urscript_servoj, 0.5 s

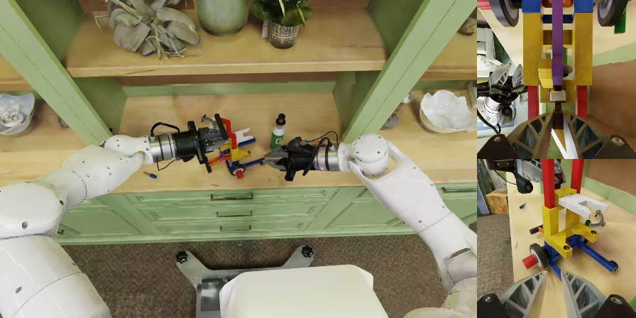R joints -60 -39 49 -91 36 18 48, 490 -60 92, 31 81 -49, 93 -36 0, 18. L joints 0 -46 44 -66 80 34 52, 542 74 158, 28 -94 -19, 96 29 0, 9. Camera 85 53 809, 50 -2 -87, -5 -100 0
servoj([-1.0433, -0.6814, 0.8633, -1.5817, 0.6342, 0.3164, 0.8351]) # right
rq_move(203) # right
servoj([0.0045, -0.7985, 0.7650, -1.1517, 1.3920, 0.5943, 0.9124]) # left
rq_move(227) # left

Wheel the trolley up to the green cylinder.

rq_move(202) # right
servoj([0.0003, -0.7973, 0.7685, -1.1531, 1.3938, 0.5942, 0.9120]) # left
rq_move(183) # left
